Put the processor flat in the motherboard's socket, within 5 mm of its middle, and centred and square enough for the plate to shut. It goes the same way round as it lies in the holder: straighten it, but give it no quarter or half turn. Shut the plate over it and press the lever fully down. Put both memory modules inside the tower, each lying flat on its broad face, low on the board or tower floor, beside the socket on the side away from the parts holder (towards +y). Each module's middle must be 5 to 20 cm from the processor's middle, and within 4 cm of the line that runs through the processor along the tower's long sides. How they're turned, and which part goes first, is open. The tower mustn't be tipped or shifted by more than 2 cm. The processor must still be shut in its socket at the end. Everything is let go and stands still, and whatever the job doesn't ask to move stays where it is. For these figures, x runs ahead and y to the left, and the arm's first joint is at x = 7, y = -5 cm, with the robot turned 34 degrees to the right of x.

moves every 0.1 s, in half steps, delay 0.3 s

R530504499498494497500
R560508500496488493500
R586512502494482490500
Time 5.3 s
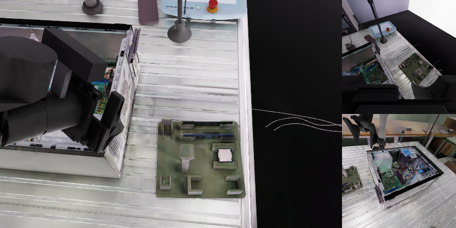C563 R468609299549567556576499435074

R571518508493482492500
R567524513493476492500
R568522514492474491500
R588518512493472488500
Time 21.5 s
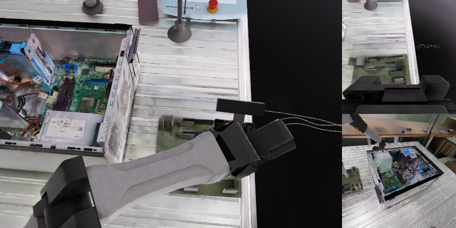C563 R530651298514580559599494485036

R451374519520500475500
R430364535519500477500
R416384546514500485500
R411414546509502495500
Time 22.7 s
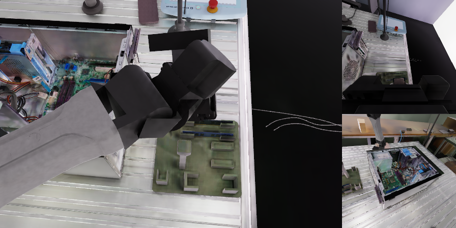C563 R506618314527569567596476486036

R403498504492510518500
R419498502494508517500
R416498502494508517500
R414500498492510518500
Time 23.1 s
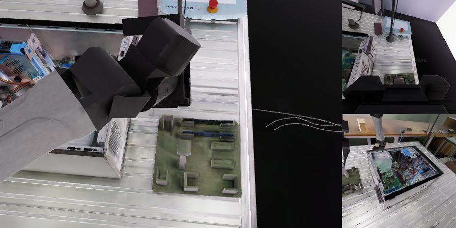C563 R497617318525571566597478486036

R402500501489510518500
R416498497491508517500
R413498497491508517500
R416500495491510517500
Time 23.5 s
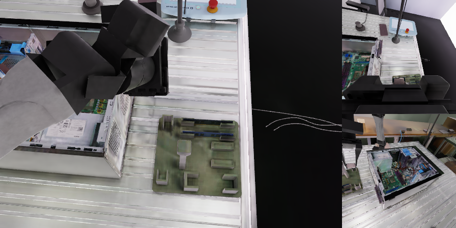C563 R486617323522573564597483486036

R407500498489512518500
R420498493491510517500
R418498494491510517500
R420496493491510517500
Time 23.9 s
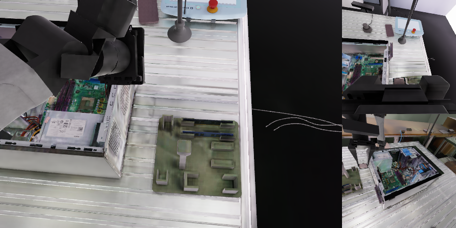C563 R474617328519576562598487487036

R412492499490512515500
R425490497492510514500
R427496500492510514500
R432502502493512516500
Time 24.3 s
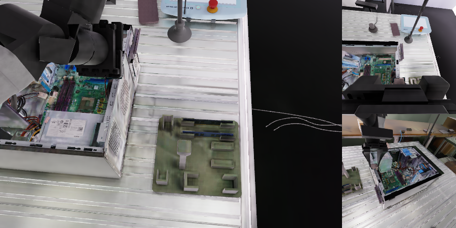C563 R460618333514580559599492487036

R423512507491512517500
R437512503492510514500
R446536503492508514500
R456560500491510512500
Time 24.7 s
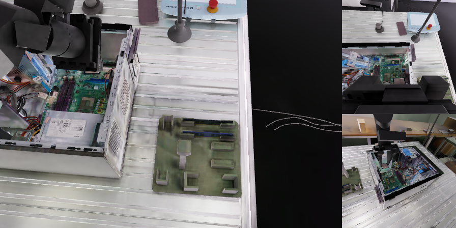C563 R449618336511581558599497486036

R457584501490510510500
R465568504492508507500
R478562510500506504500
R494566515505508502500
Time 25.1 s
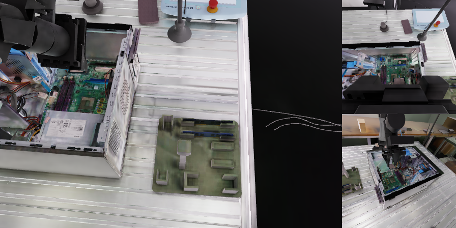C563 R442625337508584554599500485036

R499588510505508502500
R498566505503506501500
R500556512507506501500
R502548520511504499500
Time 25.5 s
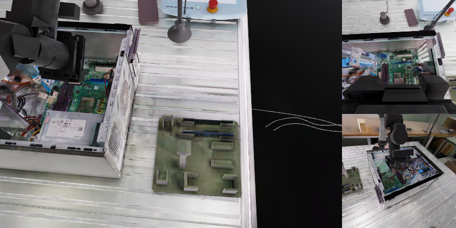C563 R439638336507586551599501485036

R501560513507504501500
R498558505504504502500
R499546507504504502500
R499540507
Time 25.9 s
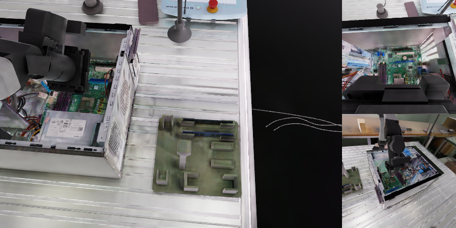C563 R438647337508585553599501484036

R501536506
R499536503
R497536499
R498536497
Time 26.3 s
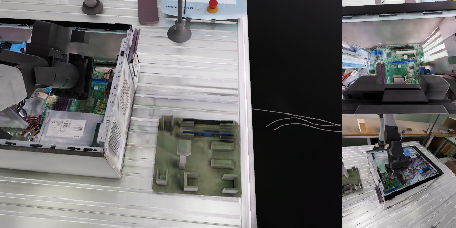C563 R439651338508584554599501484036

R498534497
R497536495
R497530495
R497526495
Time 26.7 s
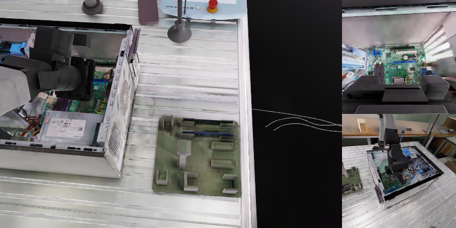C563 R439654338508583555599501484036

R497520495
R497518495
R496518493498504504500
R495518491498504504500
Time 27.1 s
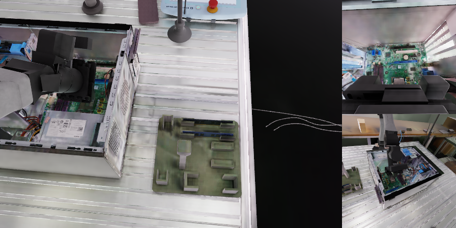C563 R439655339508583555599500484036

R495516491
R497512495
R499504498
hold
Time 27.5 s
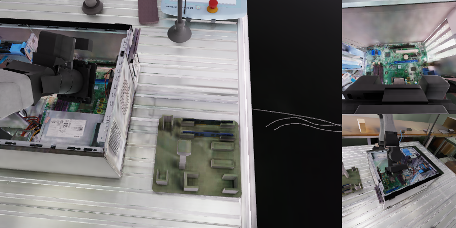C563 R438657338508584554599501483036

hold
hold
R496504500
R493508499
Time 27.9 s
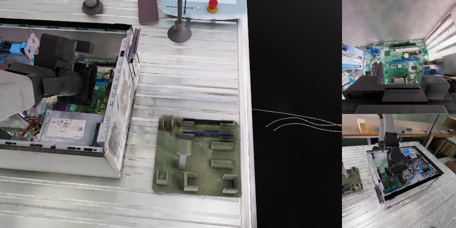C563 R438658338508584554598502482036

R489512501
R489510501
R493512504
R497516502
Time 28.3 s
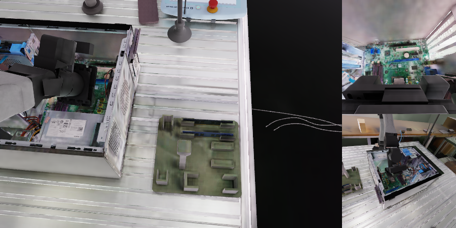C563 R437659337508584554598502483036

R498514501
R500510500
hold
hold
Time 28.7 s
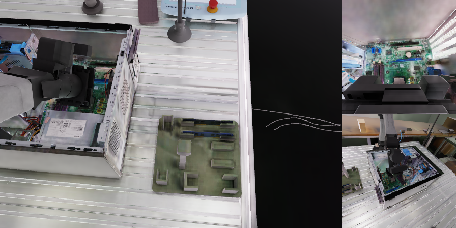C563 R436661337507584554598502483036

hold
hold
hold
hold
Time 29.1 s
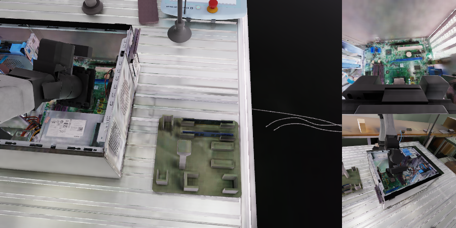C563 R436661338508584554598502483036

hold
hold
hold
R500502500
R500506500
R500504500
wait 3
R499504498500500500514
R499504498
R502502499
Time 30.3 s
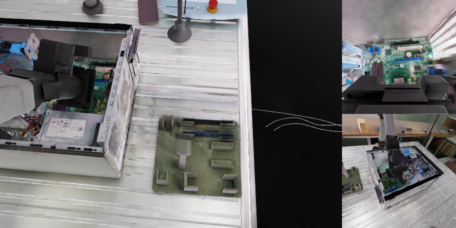C563 R436662338508584554598502482036

R508504498499500498493
R505504497500500500495
R505502497498500501494
R502502496
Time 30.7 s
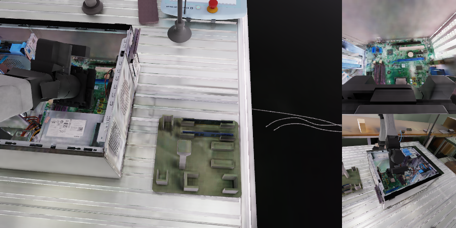C563 R435662338509584554598501482045

R504502495
R505500497
R505500497
R505500497
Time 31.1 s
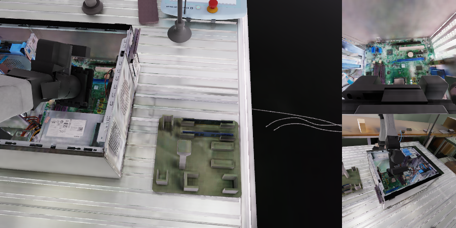C563 R435662338508584554598502483037

R504500495497500499506
R505500497499500498506
R505500497499500498505
R505500497
R505502497
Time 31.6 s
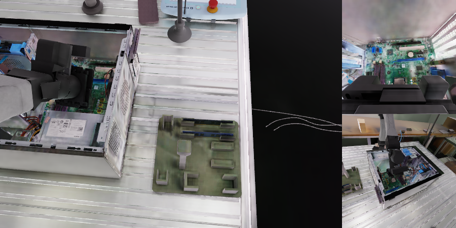C563 R435662338507584555599503483042

R505502497
R505500497
R507502496
R505500497
R505500497
R505502497
R507500496
R505500497
R505500497
R505500497
R505502497
R505500497
R505500497
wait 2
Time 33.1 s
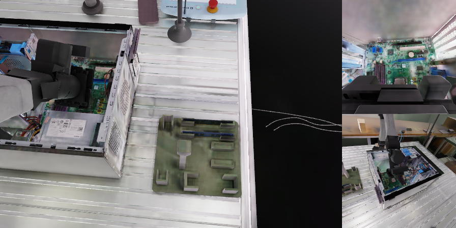C563 R435662338507584554599502484043

R501500497498500501495
R501500497498500501495
R501500497498502501495
R497500499498500501495
R497500499498500501495
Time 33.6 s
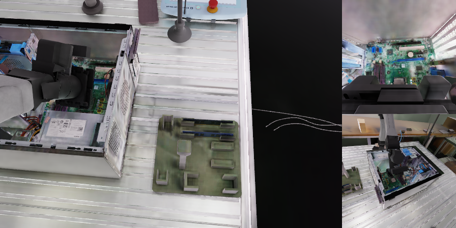C563 R436662338508584554599502483036

R497500499498500501495
R497500499498500501508
hold
hold
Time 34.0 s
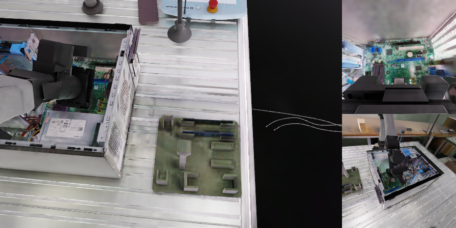C563 R436662338508584554599502483035

hold
R499500498
R502500499
R503500498
R506500499
R508500498
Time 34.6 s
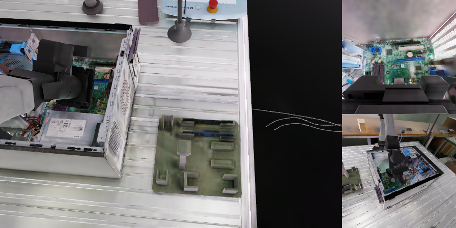C563 R436662338508584554599502483035

R511500499
R512500498
R515500498
R515500498
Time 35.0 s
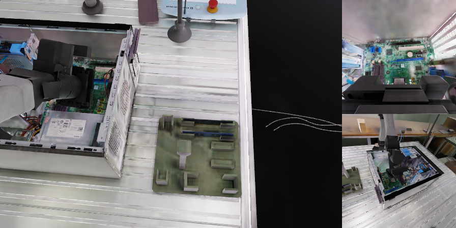C563 R436662338508584554599502483035

R514502497
R514502497
R515502498
R512502498
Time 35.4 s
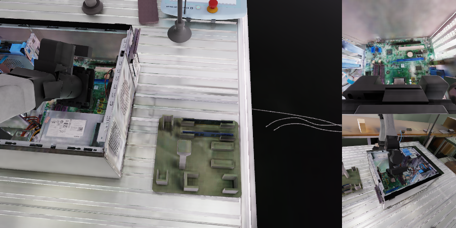C563 R436662338506584554599503484035

R509502500
R509502500
R509502500
R509502500500502496514
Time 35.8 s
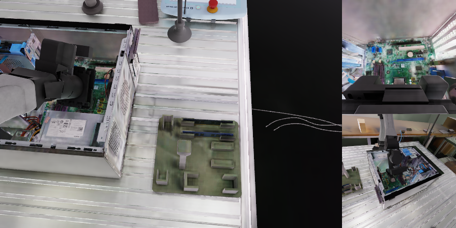C563 R436662338505584554599504485035

R509502500
R509502500500504496496
R517502497501506493495
R515502498501506493495
R509502500502504495500
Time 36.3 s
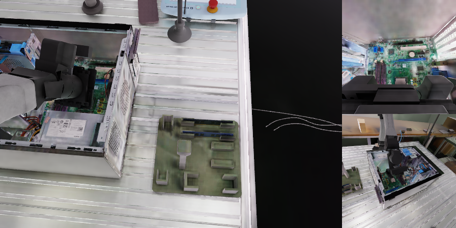C563 R435662338504584554599505486042

R509502500500504496500
R509502500500504496500
R509502500502504495500
R509502500502504495507
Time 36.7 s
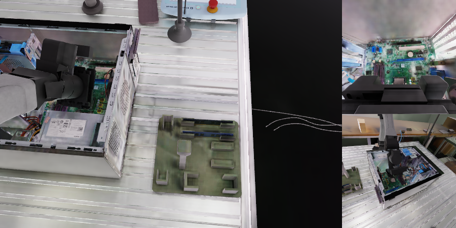C563 R436662338505584554599504485037

R509502500502504495507
R509502500500504496506
R509502500502504495505
R509502500502504495505
R509502500502504495505
R509502500502504495505
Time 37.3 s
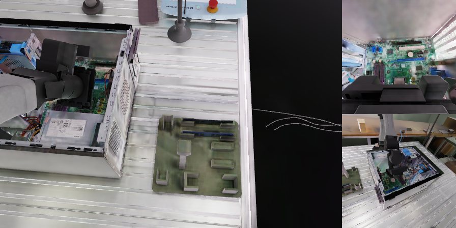C563 R436662338504584554599505485040

R509502500502504495505
R509502500502504495500
R509502500502504495500
R509502500502504495500
R509502500502504495500
R509502500502504495500
R511502499502504495500
R509502500502504495500
R511502499502504495500
R509502500502504495500
R509502500502504495500
R509502500502504495500
R504498500502496495500
R500496500502490495500
R500496500502490495500
R503496501502492495500
R503496501502494495500
R503496501502496496500
R503496501
R503496501
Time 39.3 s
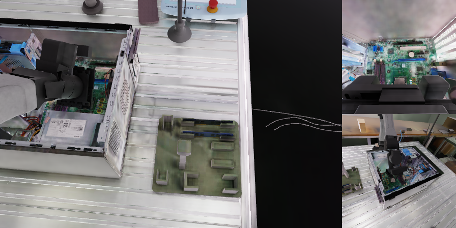C563 R436662338503584554599504488040

R503496501
R503496501
R503496501
R503496501
R503496501
R503496501
R503496501
R501496502501498497496
R501494502
R501494502
R499494503
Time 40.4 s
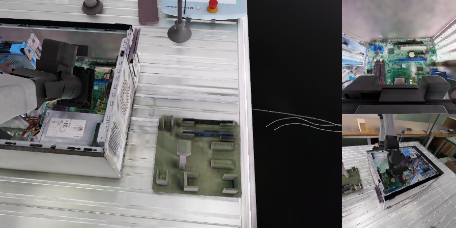C563 R436662338503584554599504489040

R499494503
R499494503
R499494503
R499494503
R499494503
R499494503
R499494503
R499494503
R499494503
R499494503
R501494502
R501494502
R499494503
R499492503
R499490503
R499492503
R499492503
R499492503
R499492503
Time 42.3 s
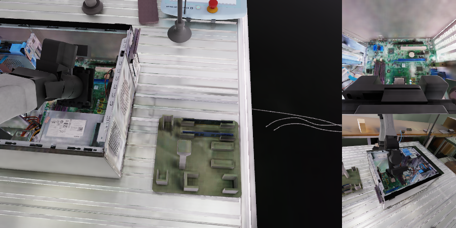C563 R436662338503584554599503490037

R499492503
R501492502
R499494503
R482498505504496507500
R482498505504496507500
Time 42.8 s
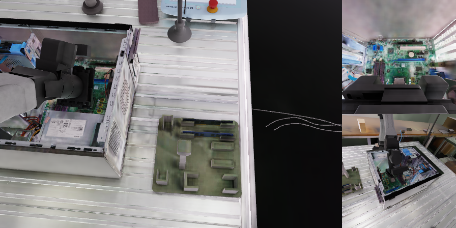C563 R438661337508585552599499488037

R482498505504496507500
R482498505504496507500
R485498506504496507500
R487498505504496507500
R489498504503498505500
R490498503
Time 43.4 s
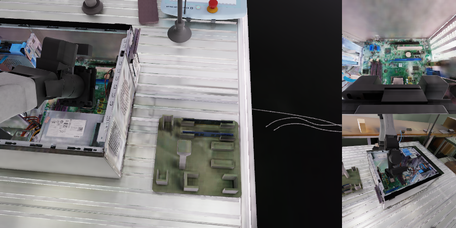C563 R438661337507585553599499488037

R495498503
R497498502
hold
hold
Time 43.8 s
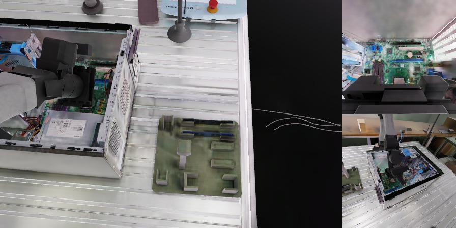C563 R437661337505585553599501489037

hold
R501498502502500499495
R501500502502500499495
R500502500502500499495
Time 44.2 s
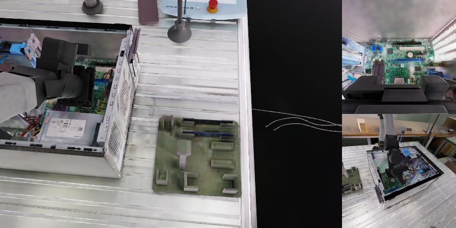C563 R437661337504584553599502489037

R500502500502500499495
R500502500500500500495
R502502499500500500496
hold
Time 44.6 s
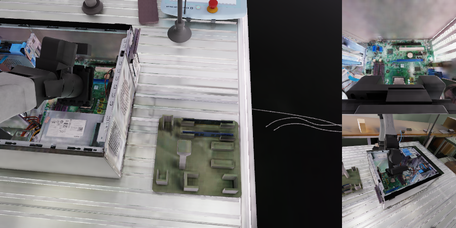C563 R437661338505584554599501489024

hold
R500502500500500500505
hold
hold
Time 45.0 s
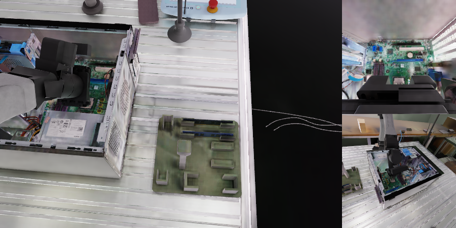C563 R437661338505584554599501489020

hold
R499492498
R500484500
R499462498500500500515
R498442497500500500515
R497436486489500501520
R496438477479500503510
